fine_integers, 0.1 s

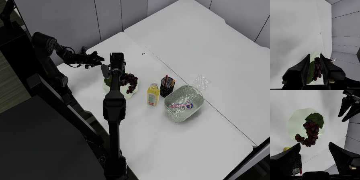R 311 144 185, 20 30 -93, 24 91 34, 90. L 285 331 120, 84 -17 -52, 48 -22 85, 30. Camera -105 -611 1259, 32 46 -83, 82 -57 0
31124,14400,18455,4093,29135,4921,9013,28467,33117,11957,18220,13185,8564,3033

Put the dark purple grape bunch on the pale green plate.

done
